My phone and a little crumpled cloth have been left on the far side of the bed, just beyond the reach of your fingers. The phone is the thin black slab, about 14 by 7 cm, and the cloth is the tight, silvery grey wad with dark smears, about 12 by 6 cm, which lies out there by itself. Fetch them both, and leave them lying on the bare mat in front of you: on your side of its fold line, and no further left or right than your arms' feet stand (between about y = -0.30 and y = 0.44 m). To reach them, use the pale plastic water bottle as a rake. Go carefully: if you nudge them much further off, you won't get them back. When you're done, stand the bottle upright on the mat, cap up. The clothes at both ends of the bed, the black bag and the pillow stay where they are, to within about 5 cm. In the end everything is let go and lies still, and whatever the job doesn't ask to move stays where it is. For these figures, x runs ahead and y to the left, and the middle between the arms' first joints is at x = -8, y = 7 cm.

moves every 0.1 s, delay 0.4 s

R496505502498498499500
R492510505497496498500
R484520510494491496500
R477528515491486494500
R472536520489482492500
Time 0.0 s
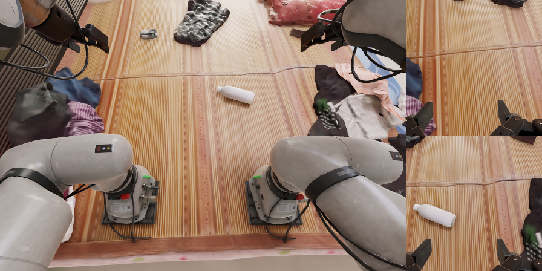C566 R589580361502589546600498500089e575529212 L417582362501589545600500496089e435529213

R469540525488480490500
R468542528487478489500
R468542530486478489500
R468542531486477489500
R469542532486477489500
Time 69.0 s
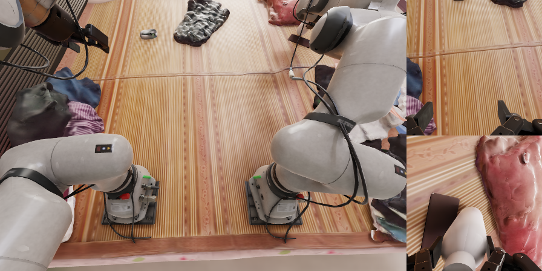C566 R656633494521578559527438573063e601561348 L417582362501589545600500496089e435529213

R501508506
R501508506
R501508506
R501508506
R501507506
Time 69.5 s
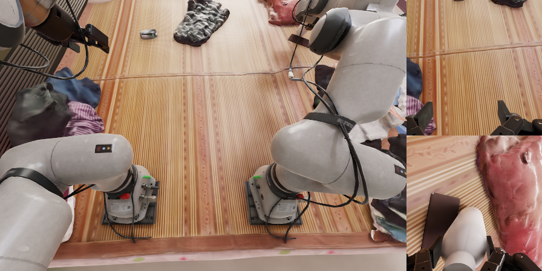C566 R656634494521578559527437573063e602562348 L417582362501589545600500496089e435529213

R501505505
R501503504
R500501502
hold
hold
hold
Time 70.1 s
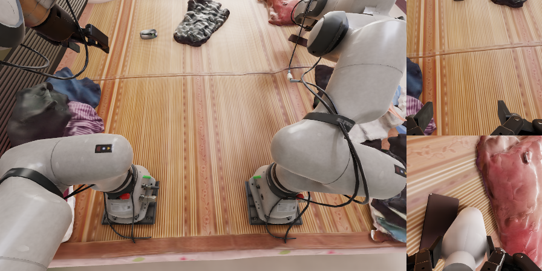C566 R656636495522577560527436572063e602564348 L417582362501589545600500496089e435529213

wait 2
R499500496498500501490
R497500494
R496500491497500501490
R494499488496500502490
R493499485495500502490
R491498482494500502490
R490498478493500503490
R489497475493500503490
R489497473492500503490
R488497472492500503490
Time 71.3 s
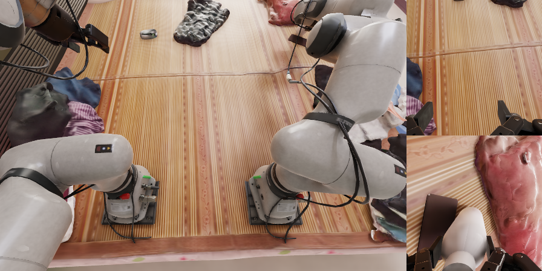C566 R656636496522577561527436572063e602565349 L417582362501589545600500496089e435529213

R488497471492500503490
R488497470492500503490
R488497469491500503490
R487497469491500503490
R487497469492500503490
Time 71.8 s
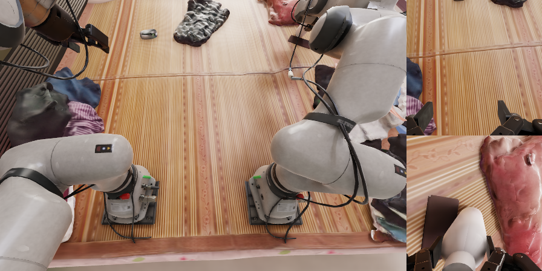C566 R654635493520579558528439574063e601561348 L417582362501589545600500496089e435529213

R488497470492500503490
R489497471493500503490
R489498472493500502490
R489498472494500502490
R489498472494500502490
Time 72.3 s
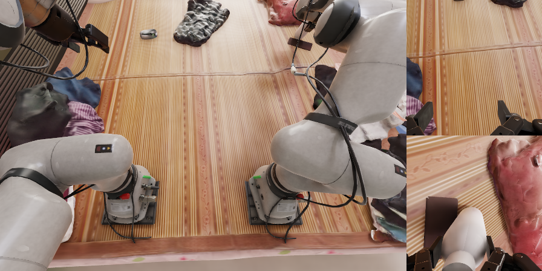C566 R652634489519582554529443577063e600555346 L417582362501589545600500496089e435529213

R490498475495500502490
R491498478495500501490
R492499480496500501490
R493499482496500501490
R493499483496500501490
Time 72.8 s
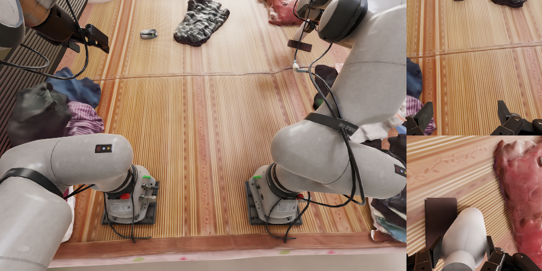C566 R651634485518584551529446579063e600551344 L417582362501589545600500496089e435529213

R493499483497500501490
R494499485497500501490
R495500487
R496501490
R498503494
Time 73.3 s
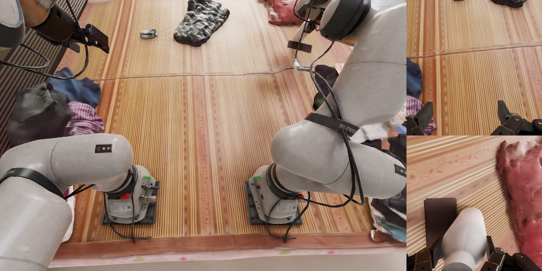C566 R650634483517585550530447579063e599548344 L417582362501589545600500496089e435529213

R499504498
R500504501
R501503503
R501502503
R501501504
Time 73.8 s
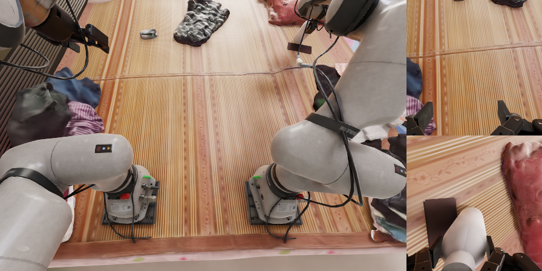C566 R648632479517586548530449581063e598544342 L417582362501589545600500496089e435529213

R501501504
R501501504
R501501504
R501501504
R501501504
R500501500
R499500496
R498500491500500500490
R497500487
R495499482499500500490
R494499477
R492499472497500501490
R491498468497500501490
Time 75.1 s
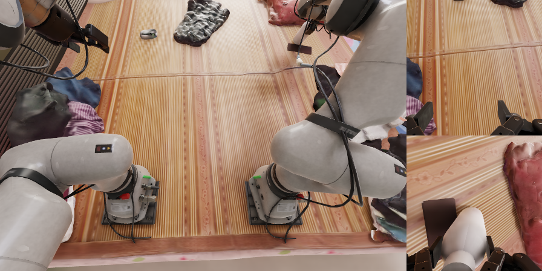C566 R648633479516586548530449581063e598544342 L417582362501589545600500496089e435529213

R490498466497500501490
R490498464497500501490
R489498464497500501490
R489498464497500501490
R488498464497500502490
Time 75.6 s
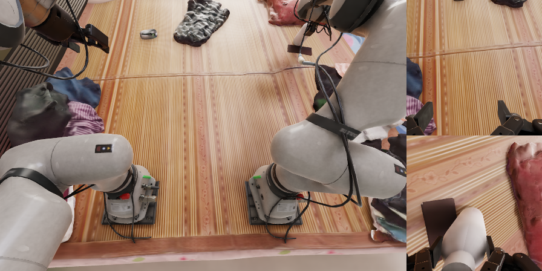C566 R647633475517586548530450581063e598540340 L417582362501589545600500496089e435529213

R488498465497500502490
R490498471
R491498472
R492498474
R492498476
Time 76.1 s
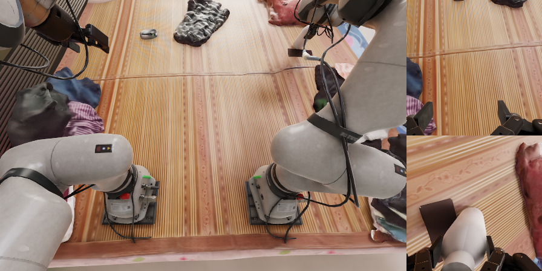C566 R645633467516588545531452582063e596534336 L417582362501589545600500496089e435529213

R493498478
R493498479498500501490
R493498479
R493498478
R493498480
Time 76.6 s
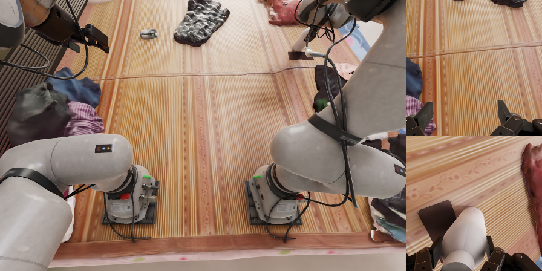C566 R643633462516588544531453583063e595530333 L417582362501589545600500496089e435529213

R493498482
R494498485
R494498487
R495498489
R495498489
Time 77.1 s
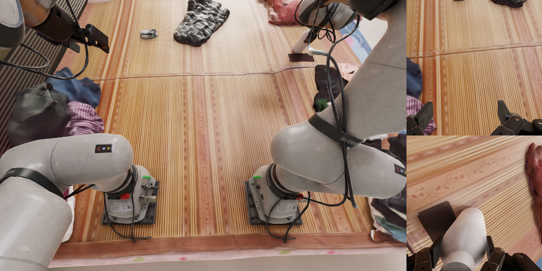C566 R643633459516589543532454583062e595528331 L417582362501589545600500496089e435529213

R495498491
R496498493
R498498497
hold
R501499502
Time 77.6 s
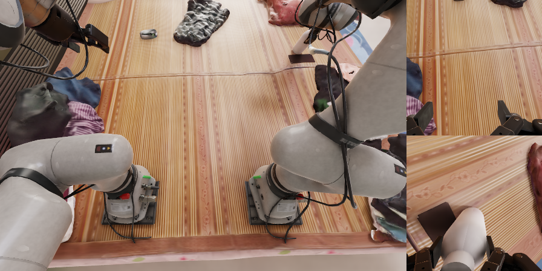C566 R642633457515589543532454583062e594527330 L417582362501589545600500496089e435529213

R501499503
R501499503
R501499503
R501499503
R501499503
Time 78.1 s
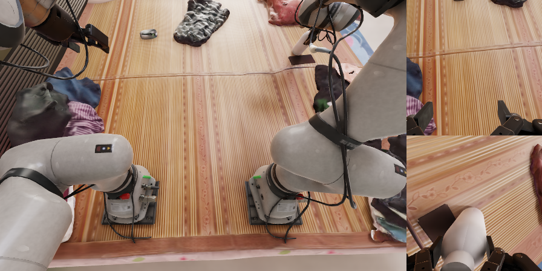C566 R641632455515589542532455583062e594525329 L417582362501589545600500496089e435529213

R501499503
R501499503
R503490506499500500490
R504481509498500501490
R501466512495500502490
R497454514493500503490
R475458505492500504490
R455468495492500504490
R437484483492501504490
R428495474492502503490
R426502467492503503490
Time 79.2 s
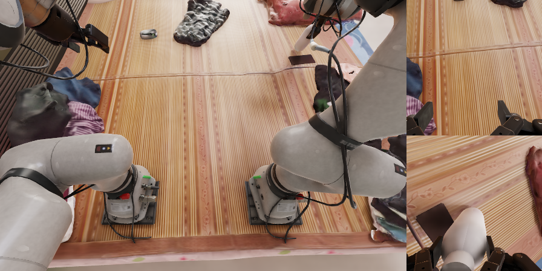C566 R641624457513591539532459586062e592524328 L417582362501589545600500496089e435529213

R428503462491503502490
R432501459491504501490
R434499459492504501490
R434498460493504500490
R433498460493503500490
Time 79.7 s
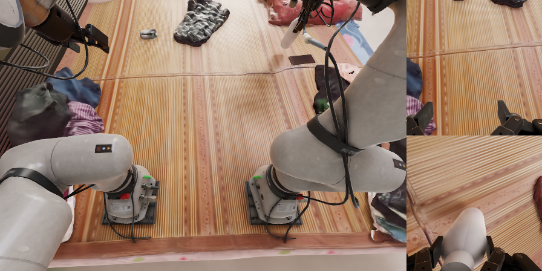C566 R615619455507595531531468589062e585519324 L417582362501589545600500496089e435529213

R432498461493503500490
R432498462493503501490
R433497463493503500490
R434497464493503500490
R435497466493503500490
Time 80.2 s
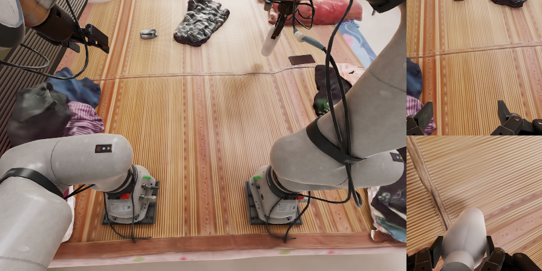C566 R587620444504597523533477592062e576513317 L417582362501589545600500496089e435529213

R435497467493503500490
R435497468494503500490
R435497468494503500490
R435497469494503500490
R434497469493504500490
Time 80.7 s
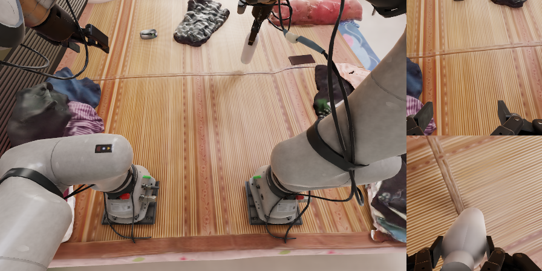C566 R558621432500599514533487593062e570510312 L417582362501589545600500496089e435529213

R434497470493504500490
R432497472493504501490
R434496476494504501490
R436497479494504501490
R448506486494504501490
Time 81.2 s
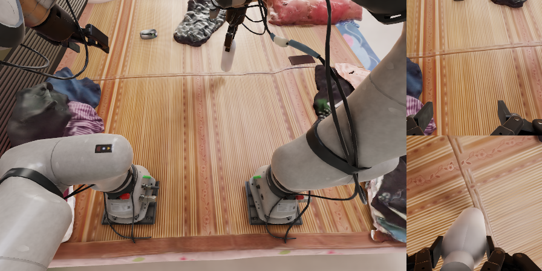C566 R530621420498600506533495594062e565510310 L417582362501589545600500496089e435529213

R458515491495504500490
R474523499496504500490
R486526503497504500490
R493525508498504500490
R496522510500504500490
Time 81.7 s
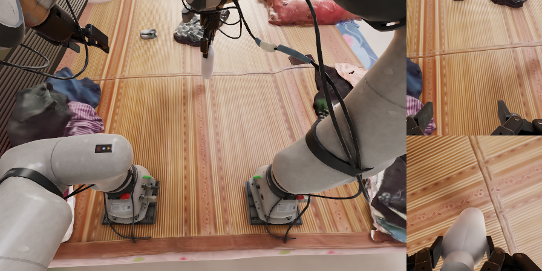C566 R507621410495600500533501594062e560510309 L417582362501589545600500496089e435529213

R496520510500504500490
R497519509501504500490
R498519509501503499490
R498520508501503499490
R499520507501503499490
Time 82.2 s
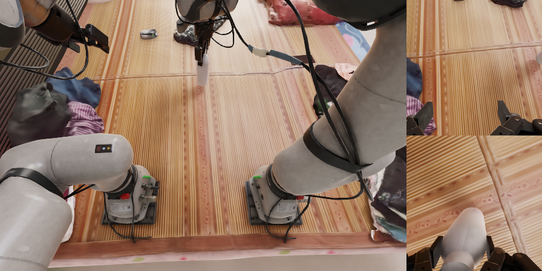C566 R501630407495600496533505594062e557513314 L417582362501589545600500496089e435529213

R500519507501503499490
R500514507501503499490
R501509506501503499490
R501504506502503498490
R502502506502503498490
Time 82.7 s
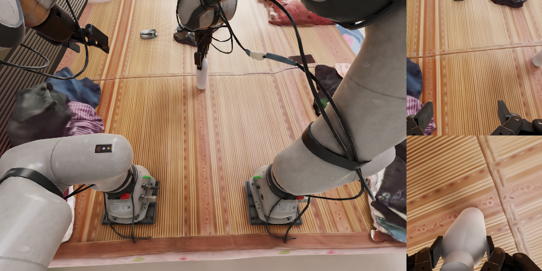C566 R500636408494600496533506594062e556515317 L417582362501589545600500496089e435529213

R502501506502503498490
R502501506502503498490
R502501505
R501501504
R500502502
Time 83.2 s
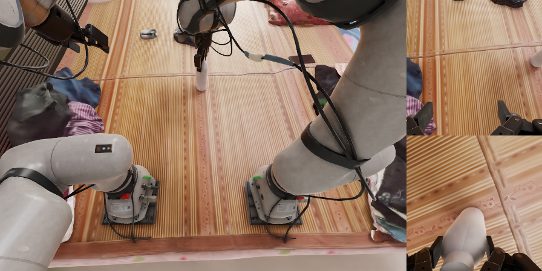C566 R500639408494600495533506594062e556516319 L417582362501589545600500496089e435529213

R499501501
hold
hold
hold
hold
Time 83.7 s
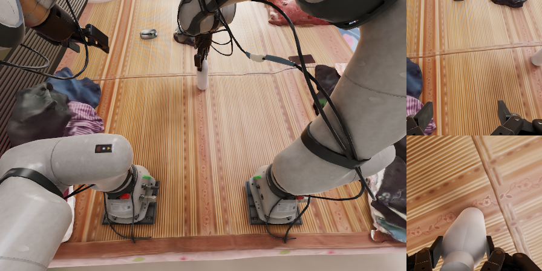C566 R501639409496600497536504593062e556516319 L417582362501589545600500496089e435529213

hold
hold
hold
hold
hold
hold
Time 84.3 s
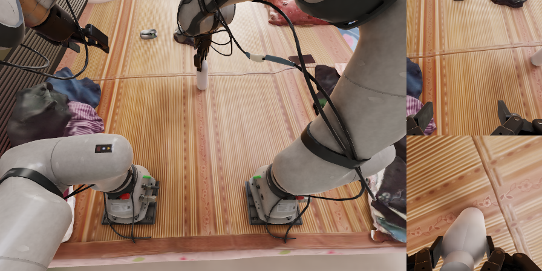C566 R500639409496600498536504593062e556517319 L417582362501589545600500496089e435529213

R501501500499500500528
R501500500499500500528
R500500500499500500528
R501501498499500500519
R502503496499500500509
R502504495
R502504495
R502504496
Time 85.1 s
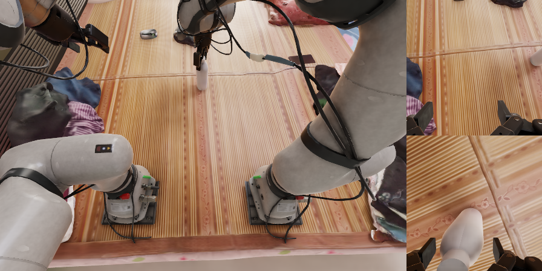C566 R500638410495600498536503593085e556517319 L417582362501589545600500496089e435529213

R501503496
R501501497
hold
hold
R499489500
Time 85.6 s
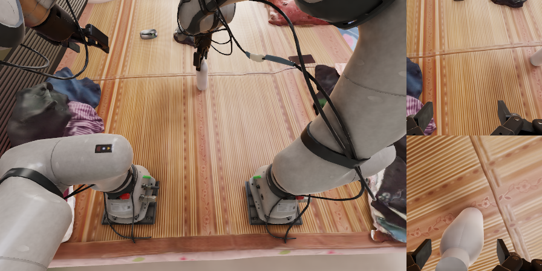C566 R500639410496600497536504593089e556517319 L417582362501589545600500496089e435529213

R499480500
R499464500
R500450499
R500441499
R500437499
R511441502499498500500
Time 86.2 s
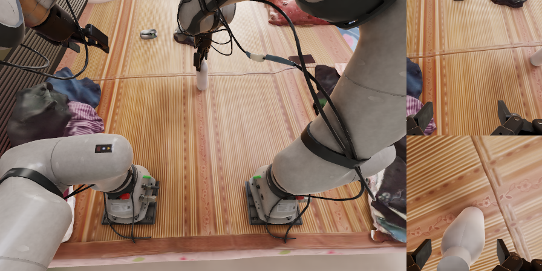C566 R500638409496600497536504593089e556516319 L417582362501589545600500496089e435529213

R522447505499497500500
R542469511499495501500
R557489516500493501500
R568504518500493501500
R572512517499492500500
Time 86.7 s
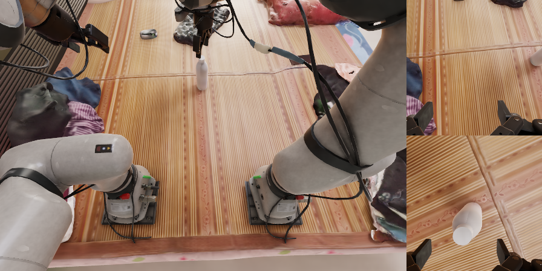C566 R501621410496600498537503593089e558512313 L417582362501589545600500496089e435529213

R571514517500492501500
R568513518501491501500
R566513520502491501500
R565514522502491501500
R566515524502491501500
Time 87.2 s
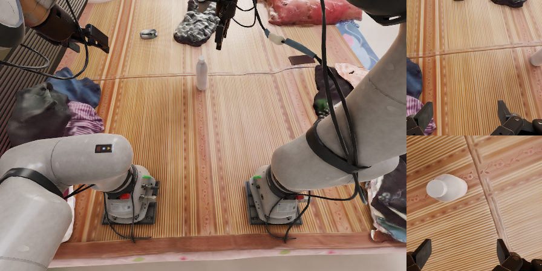C566 R525616416498600496531504595089e564510311 L417582362501589545600500496089e435529213

R566516525503491501500
R567516527503491501500
R567515528503491501500
R567514530502491501500
R567514532502491500500
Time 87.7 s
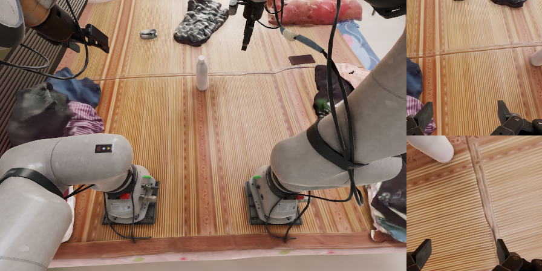C566 R553621422498600496522504597089e570511313 L417582362501589545600500496089e435529213

R567514534502491500500
R568515535502490500500
R569516535502490500500
R570516535502490500500
R570516534502491500500
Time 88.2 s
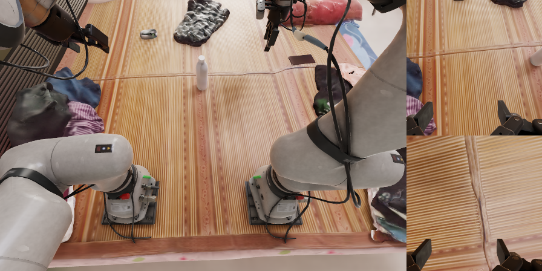C566 R580626428499600497514503599089e577514319 L417582362501589545600500496089e435529213

R570516534502491500500
R570516533501491500500
R570516533501490500500
R569516533500490500500
R569517533500490500500
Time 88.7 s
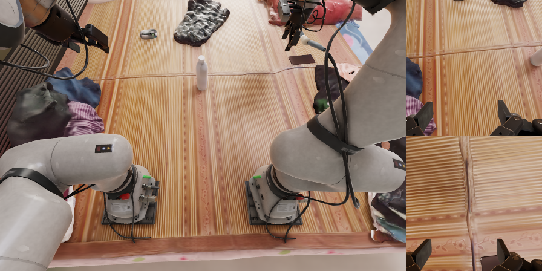C566 R608631436499600498505502600089e586522327 L417582362501589545600500496089e435529213

R562524532500492500500
R555530530501493500500
R541535526500494500500
R530537523500495500500
R519530520500496500500
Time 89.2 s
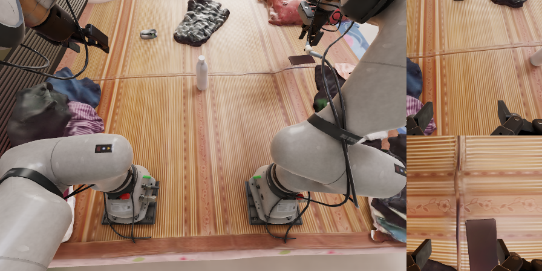C566 R635637443500600499496501600089e596534335 L417582362501589545600500496089e435529213

R512524517500497500500
R506513513
R502505510
R500500508
R499499506
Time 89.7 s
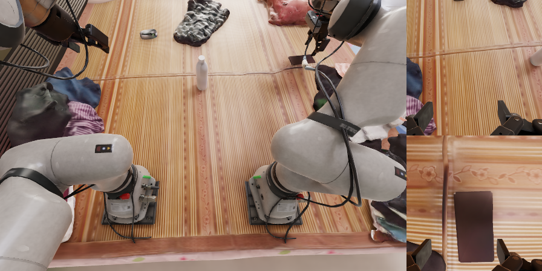C566 R650649449500600500493500600089e603549342 L417582362501589545600500496089e435529213

R498500505
R499501504
R499502503
R499502502
R499501501
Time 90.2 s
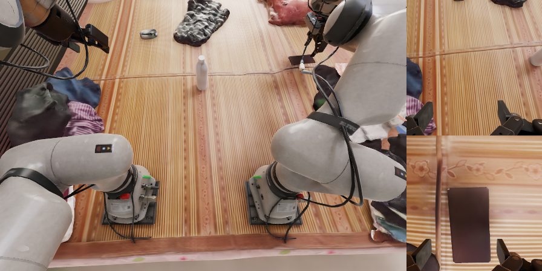C566 R652650451500600500492500600089e604553344 L417582362501589545600500496089e435529213

hold
hold
hold
hold
hold
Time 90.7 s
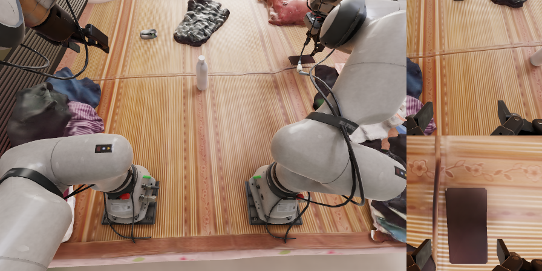C566 R651651452500600500490500599089e604555345 L417582362501589545600500496089e435529213

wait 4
R499510499501499501500
R499520499
R500527499502498500500
R501531501503498500500
R502529502504498500500
R502521502503499500500
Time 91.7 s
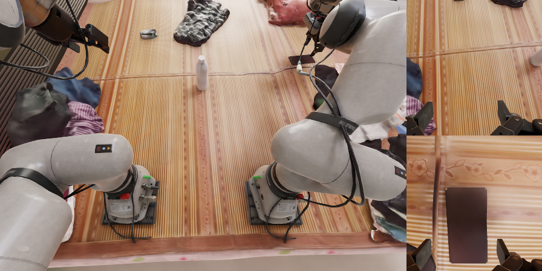C566 R651651452500600500490500599089e604555345 L417582362501589545600500496089e435529213

R502516502
R501512503
R501512504
R501510504
R501511504
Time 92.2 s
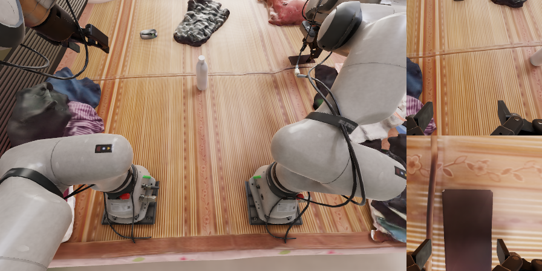C566 R651660451500600500488500599089e604558346 L417582362501589545600500496089e435529213

R501512504503499500500
R501513504503499500500
R501512504
R501509504
R502506504
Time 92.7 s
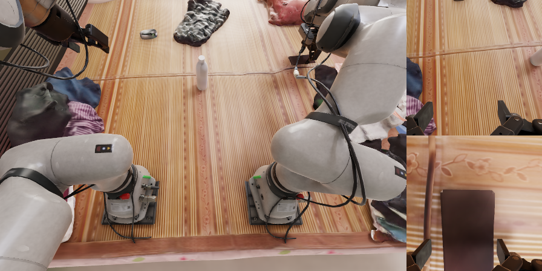C566 R651663451500600500488500599089e604559346 L417582362501589545600500496089e435529213

R502504504
R502504504
R502504504
R501504503
R499503501
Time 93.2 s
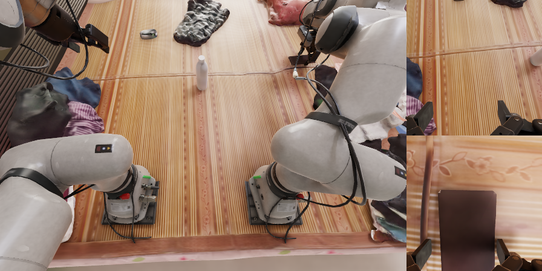C566 R651665451500600500488500599089e604560346 L417582362501589545600500496089e435529213

R498502501
R498500500
hold
hold
hold
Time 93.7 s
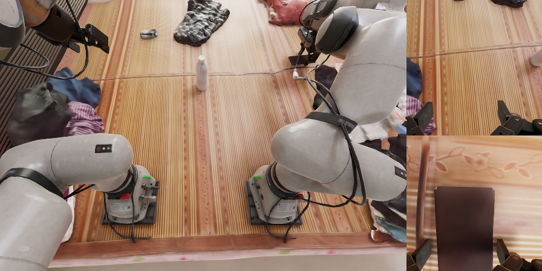C566 R652666452500600502488498599089e605561346 L417582362501589545600500496089e435529213

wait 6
R500499499500500499460
R500499499500500499460
R500499499500500499460
R499500498499500500460
R499501499499500500460
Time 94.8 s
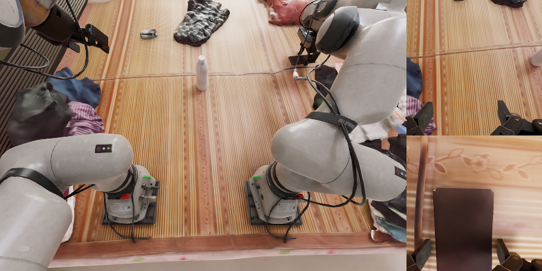C566 R651666452499600502487498599088e605561346 L417582362501589545600500496089e435529213

R500501499499500500460
R500501499499500500460
hold
hold
hold
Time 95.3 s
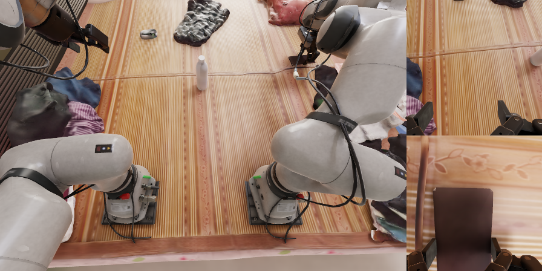C566 R651666452500600503487497599075e605560346 L417582362501589545600500496089e435529213

hold
R498491498
R496482497
R493467495
R490454494
R477448486
R465448477
R449464466
R439479458
R433492453501503499490
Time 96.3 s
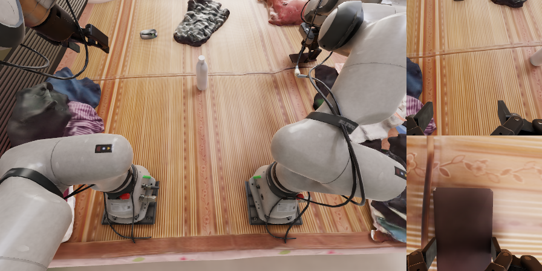C566 R650660452499600502487498599075e604556345 L417582362501589545600500496089e435529213

R432499450501503498490
R433500449502503498490
R435498450502503498490
R437496452503503498490
R439494454503504498490
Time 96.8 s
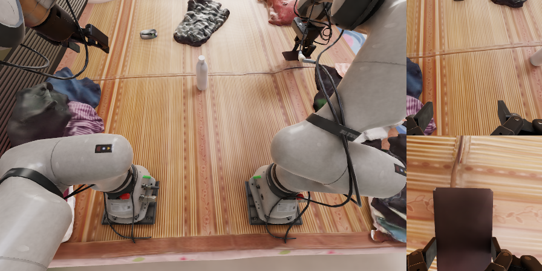C566 R631652442498600500485499599075e596537338 L417582362501589545600500496089e435529213

R440494456504504498490
R440493457504503498490
R440494459504503498490
R440494461504503498490
R441494463504503498490
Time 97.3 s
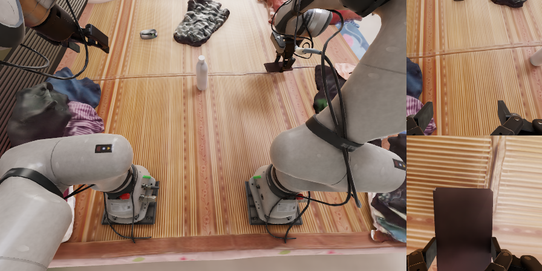C566 R604657425498600499485501599075e585524329 L417582362501589545600500496089e435529213

R441494465505503498490
R444494468505503498490
R447495471505504498490
R459501479505504499490
R469508487505504499490
